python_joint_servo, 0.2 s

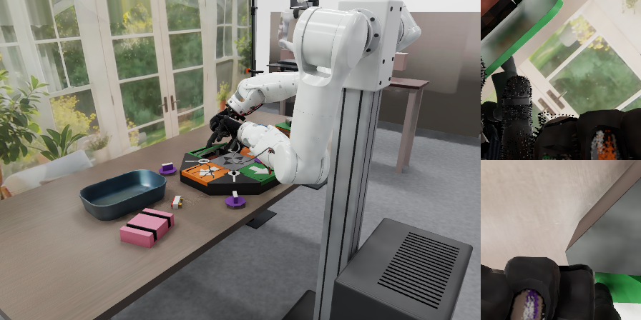R joints -39 -68 31 -49 -75 -38 11, 579 -128 49, -21 -6 -98, -76 -61 20, 86, tips -54 -97 195, -36 -212 200, 0 -131 118, 8 -123 102, 20 -127 101. L joints 84 -87 -48 -81 126 26 -10, 502 -30 94, 52 -5 -85, 85 -9 52, 25, tips -29 143 189, -13 166 183, -19 132 96, -3 134 89, 8 132 78. Camera -325 938 550, 56 -73 -38, -79 -61 0
right.servo_j([-0.678, -1.183, 0.534, -0.847, -1.302, -0.659, 0.193])
right.gripper.move(0.086)
right.move_thumb(-0.054, -0.097, 0.195)
right.move_index(-0.036, -0.212, 0.200)
right.move_middle(0.000, -0.131, 0.118)
right.move_ring(0.008, -0.123, 0.102)
right.move_little(0.020, -0.127, 0.101)
left.servo_j([1.457, -1.511, -0.837, -1.413, 2.195, 0.459, -0.180])
left.gripper.move(0.025)
left.move_thumb(-0.029, 0.143, 0.189)
left.move_index(-0.013, 0.166, 0.183)
left.move_middle(-0.019, 0.132, 0.096)
left.move_ring(-0.003, 0.134, 0.089)
left.move_little(0.008, 0.132, 0.078)

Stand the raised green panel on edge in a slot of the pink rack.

right.servo_j([-0.679, -1.185, 0.532, -0.843, -1.303, -0.662, 0.193])
right.gripper.move(0.088)
left.gripper.move(0.023)
